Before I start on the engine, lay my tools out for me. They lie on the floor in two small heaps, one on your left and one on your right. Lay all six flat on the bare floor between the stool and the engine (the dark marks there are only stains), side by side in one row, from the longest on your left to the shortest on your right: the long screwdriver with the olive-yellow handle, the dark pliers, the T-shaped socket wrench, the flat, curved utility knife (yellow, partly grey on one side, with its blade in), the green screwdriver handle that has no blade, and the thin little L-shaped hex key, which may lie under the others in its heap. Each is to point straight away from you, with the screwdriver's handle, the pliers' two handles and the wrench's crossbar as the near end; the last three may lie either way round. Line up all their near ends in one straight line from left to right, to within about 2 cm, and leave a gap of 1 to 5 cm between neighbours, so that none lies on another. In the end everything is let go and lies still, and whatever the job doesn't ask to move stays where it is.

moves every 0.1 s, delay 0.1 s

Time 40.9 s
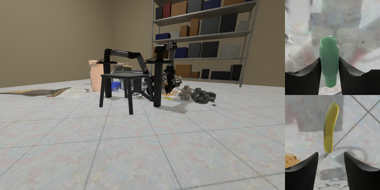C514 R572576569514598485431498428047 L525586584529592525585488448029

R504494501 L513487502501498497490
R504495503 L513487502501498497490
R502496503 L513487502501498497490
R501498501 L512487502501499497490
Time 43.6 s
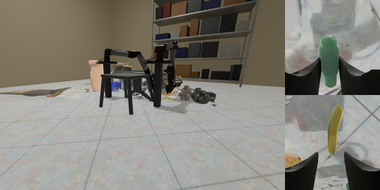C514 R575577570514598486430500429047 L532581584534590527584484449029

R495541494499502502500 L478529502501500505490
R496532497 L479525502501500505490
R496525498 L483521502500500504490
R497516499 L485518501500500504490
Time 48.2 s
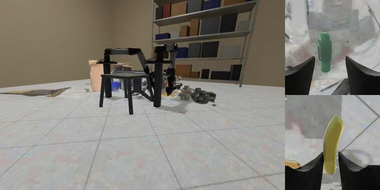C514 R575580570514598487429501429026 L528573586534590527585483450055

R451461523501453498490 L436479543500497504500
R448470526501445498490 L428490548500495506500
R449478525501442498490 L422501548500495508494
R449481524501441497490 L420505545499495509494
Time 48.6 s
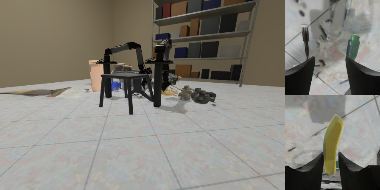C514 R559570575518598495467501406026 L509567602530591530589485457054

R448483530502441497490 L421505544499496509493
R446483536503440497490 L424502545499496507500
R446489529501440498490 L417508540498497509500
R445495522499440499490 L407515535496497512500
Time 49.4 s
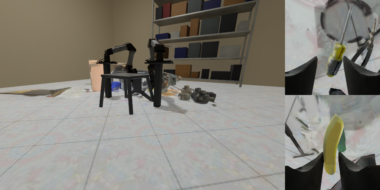C514 R523569589513598516576501434026 L459571638508594533598498480047

R471542503498477499490 L433512515495504508500
R484541502499487500490 L447511513496506505500
R494530502500493500490 L463510504496508503500
R495521504501495501490 L474509499496508502500
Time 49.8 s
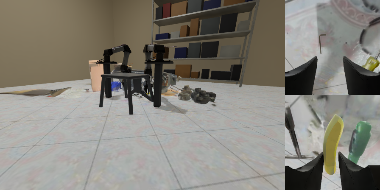C514 R514584590510598517589499454026 L440572650502595532599504484047

R496506504501496501490 L485506492496507502500
R495497505501497501490 L491503486496506502500
R495495504501497500490 L494503484496505501500
R495495504501497500490 L494504484496503501500
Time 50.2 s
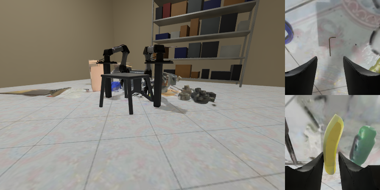C514 R514587589510598516589499455026 L436572652502595532598505480047

R496495504 L494504484496503501500
R497495505 L494503484496502501500
R497495505 L494503484496502501500
R497495505 L494503485496502501500
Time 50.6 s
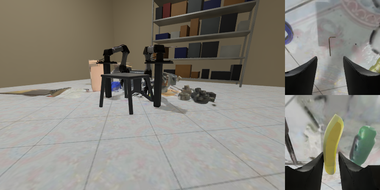C514 R514587589510598516589499455026 L436572651502595531598504479047

R497495505 L494503486497502501500
R497495505 L496503490
R497495505 L497503493
R497495505 L499503496
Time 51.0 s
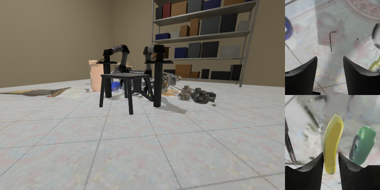C514 R514587589510598517590499456026 L434572649502596529597505478047

R497495504 L499503496
R498497503 L499502497
hold
R500500498
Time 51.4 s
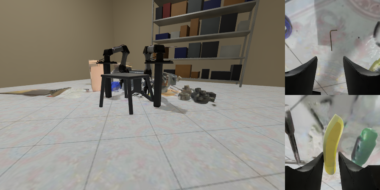C514 R513586591509598518590500457026 L434573648502596528597505478047

R501501497
R501501498
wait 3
R500505499 L503506503
R499511498 L505512507501500499500
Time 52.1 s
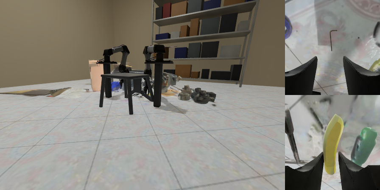C514 R513586591509598518590499457026 L434573648502596528597505478047

R499514499 L506524508
R499517498 L507532509501499498500
R501518494 L506534507
R503518488 L505532507
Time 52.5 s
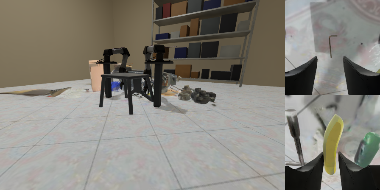C514 R512586593509598520590501457026 L434582648502596528597505478047

R503516488 L506523508
R503514490 L506516509502499498500
R502514491 L505507507
R502514491 L503502503501500499500
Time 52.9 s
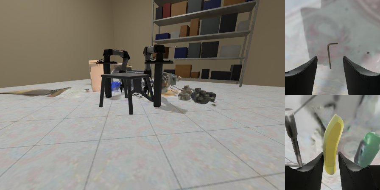C514 R512588593509598519590500457026 L434590647502596527597505478046

R502511491 L503501503
R501506495 L503501503
L502501503
R499500503 L502501503
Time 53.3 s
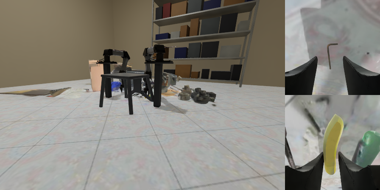C514 R513591590509598517590499457026 L434590647502596527597505478046

L502501503
L502501503
L502501503
L502501503
R500500499500500501520 L501501502501499499460
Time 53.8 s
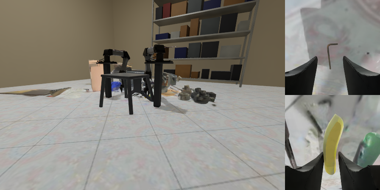C514 R513591590509598518590499457026 L434590647502596527597505478046

R500500499500500501520 L500500500501499499460
R500500498499500501516 L499500499500499500474
R501500497 L499500499500499500491
R501500498 L499500500500499500491
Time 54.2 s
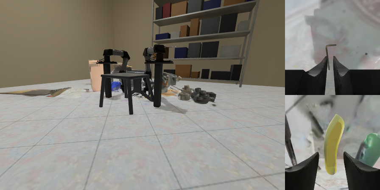C514 R512591591508598518590500457045 L435590647503596528597503477010

R501500498 L499500500500499500491
R502500498
R502500498
R502500498
R501500498
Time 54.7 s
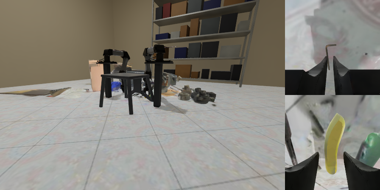C514 R512591591508598518590501457045 L435590647503596528597503477010

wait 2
R498491510503500500500 L506492510502500499491
R494482520505500501500 L512484520504500497491
R495476521505500501500 L512477521505500497491
R494469524506500501500 L513471523505500497491
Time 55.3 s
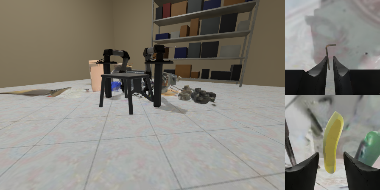C514 R512590590508598517590500457045 L434590647503596528597503477010

R496456521505500501500 L513459518504500497491
R498448515504500501500 L511450511503500498491
R512438502507501502506 L526445494502501497491
R524433493511501504506 L541446478501501496491
